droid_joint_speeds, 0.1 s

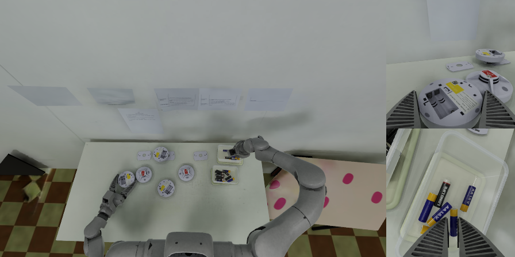R joints 47 -56 -130 -97 13 -16 37, 567 -261 23, 26 11 -96, 91 32 28, 17. L joints 94 14 -32 -99 -20 -9 -42, 378 412 28, 91 -25 -34, -26 -96 0, 115. Camera 38 -21 1296, 48 3 -87, 3 -100 -1

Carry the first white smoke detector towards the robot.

[-0.01, 0.02, 0.01, 0.04, 0.00, 0.01, 0.01, 0.86, 0.00, 0.00, 0.00, -0.01, 0.00, 0.00, 0.00, 0.08]
